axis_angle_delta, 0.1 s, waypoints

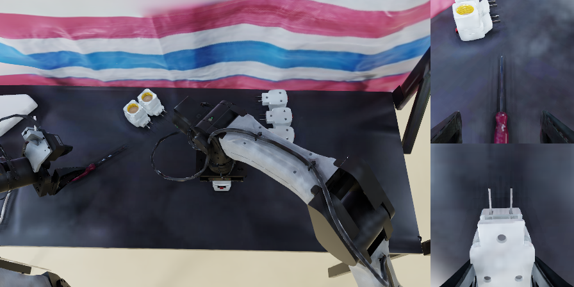R 277 1 59, -1 0 -100, 0 -100 0, 41. L 301 328 85, 47 -66 -58, -80 -59 2, 60. Camera 1 -8 877, 39 3 -92, 2 -100 -2

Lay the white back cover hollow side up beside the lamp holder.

right position: 0.0 0.0 0.1; rotation: -0.06 -0.14 -0.99 0.6; gripper: 3.6
left position: 0.0 0.0 0.0; rotation: -0.68 -0.73 -0.10 0.2; gripper: 6.0
